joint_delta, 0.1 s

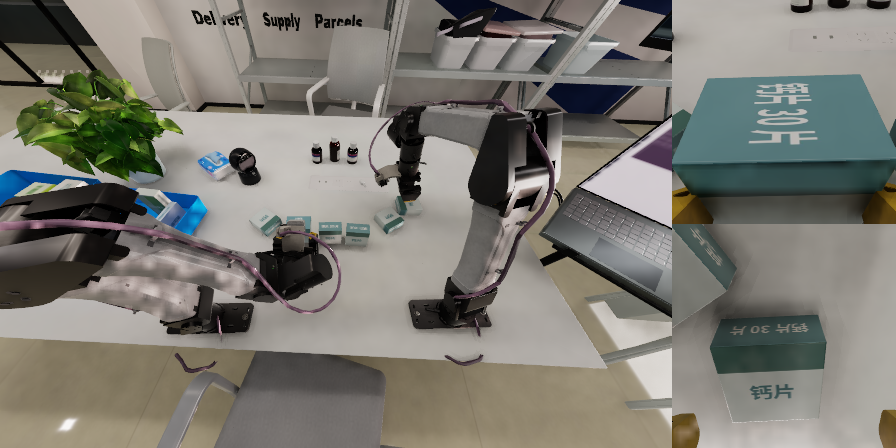R joints 14 115 96 -72 11 -76, 378 -253 91, 3 -19 -98, 100 -1 3, 79. L joints -78 89 27 5 -69 -55, 205 95 75, 95 1 -31, 0 -100 -2, 63. Camera -89 -3 547, 58 -2 -82, -2 -100 1

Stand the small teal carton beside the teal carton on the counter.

R495505503480510495501 L499496505493500497489
